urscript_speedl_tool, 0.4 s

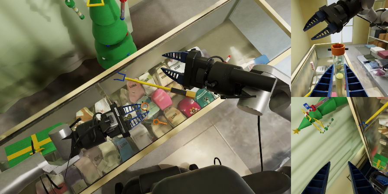R 63 628 281, -77 44 46, -7 66 -75, 40. L -5 693 136, 91 1 42, 42 0 -91, 22. Camera 910, 0 97 25, 100 0 0

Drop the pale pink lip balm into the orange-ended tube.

speedl(in_tool([0.211, -0.034, 0.077, 0.26, 0.45, -1.26]), a=5) # right
rq_move(154) # right
speedl(in_tool([0.000, 0.000, 0.000, 0.00, 0.00, 0.00]), a=5) # left
rq_move(255) # left
